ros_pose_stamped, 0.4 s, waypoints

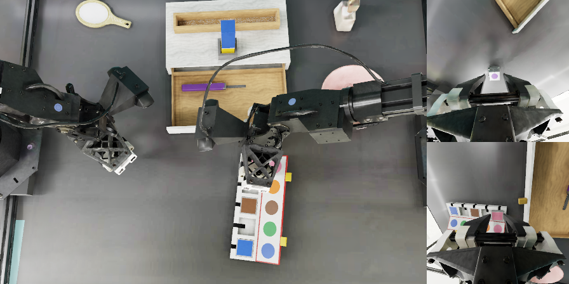R -18 -47 48, -15 19 -97, 98 -8 -17, 31. L 5 226 47, 0 -1 -100, -67 -75 1, 49. Camera -164 -9 804, 23 4 -97, 3 -100 -4
right_pose: {position: {x: -0.0184, y: -0.0469, z: 0.0483}, orientation: {x: -0.734, y: -0.668, z: -0.006, w: 0.120}}
right_gripper: {position: 0.0315}
left_pose: {position: {x: 0.0053, y: 0.2255, z: 0.0472}, orientation: {x: 0.934, y: -0.357, z: 0.001, w: 0.005}}
left_gripper: {position: 0.0494}

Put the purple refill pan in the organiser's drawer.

right_pose: {position: {x: -0.0170, y: -0.0543, z: 0.0357}, orientation: {x: -0.736, y: -0.668, z: 0.002, w: 0.110}}
right_gripper: {position: 0.0207}
left_pose: {position: {x: 0.0053, y: 0.2261, z: 0.0462}, orientation: {x: 0.935, y: -0.356, z: 0.001, w: 0.004}}
left_gripper: {position: 0.0505}
